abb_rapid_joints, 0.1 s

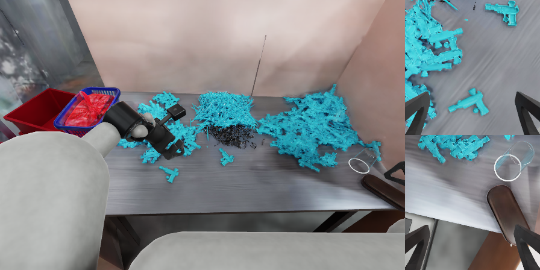R joints 41 62 64 -126 26 65 -58, 374 -488 178, 46 12 -88, 25 -97 0, 89. L joints -6 50 -15 -131 14 64 -38, 499 157 146, 34 -41 -85, -77 -64 0, 89. Torso joints 599. Base. Camera 64 59 642, 69 0 -72, 1 -100 0
T_ROB_R: MoveAbsJ [41.0,62.3,63.8,-126.4,26.4,65.3,-57.9], vmax, fine, tool0;
T_ROB_R: g_MoveTo 89.3;
T_ROB_L: MoveAbsJ [-6.3,49.8,-15.1,-130.9,14.1,64.1,-37.5], vmax, fine, tool0;
T_ROB_L: g_MoveTo 89.2;
Set_torso [599.1];
Set_base [0.0,0.0,0.0];

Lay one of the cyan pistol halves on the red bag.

Set_base [10.0,0.6,0.0];
